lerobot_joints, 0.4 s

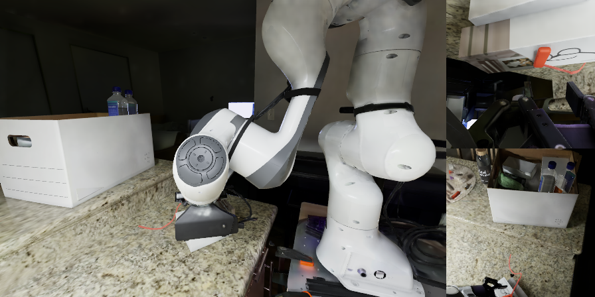R joints 30 -5 11 -152 -63 119 144, 396 110 126, 45 -66 -61, 83 56 0, 43. Camera 109 525 407, 44 -87 -24, -89 -45 -2
{"j1.pos": 29.9, "j2.pos": -4.7, "j3.pos": 10.5, "j4.pos": -151.7, "j5.pos": -63.1, "j6.pos": 119.1, "j7.pos": 144.1, "grip.pos": 49}

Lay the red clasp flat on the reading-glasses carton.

{"j1.pos": 33.3, "j2.pos": -21.9, "j3.pos": 11.2, "j4.pos": -150.4, "j5.pos": -51.1, "j6.pos": 109.6, "j7.pos": 126.5, "grip.pos": 90}
